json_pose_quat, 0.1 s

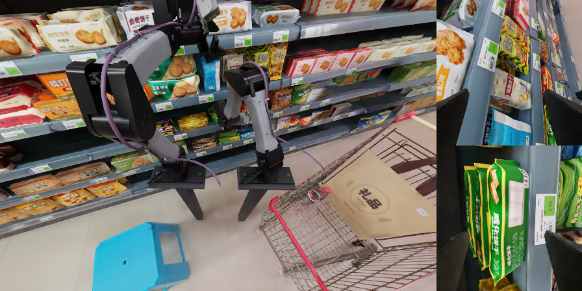R 434 -47 -168, 77 -40 -49, -60 -20 -78, 87. L 342 11 270, 44 -90 -6, -75 -32 -58, 87. Camera -259 8 441, 61 2 -79, 1 -100 -1
{"right": {"position": [0.434, -0.047, -0.168], "rotation": [0.156, -0.609, 0.613, -0.478], "gripper": 0.087}, "left": {"position": [0.342, 0.011, 0.270], "rotation": [0.169, 0.471, -0.557, 0.663], "gripper": 0.087}}

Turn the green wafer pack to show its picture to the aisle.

{"right": {"position": [0.441, -0.044, -0.173], "rotation": [0.158, -0.609, 0.613, -0.477]}, "left": {"position": [0.341, 0.011, 0.270]}}
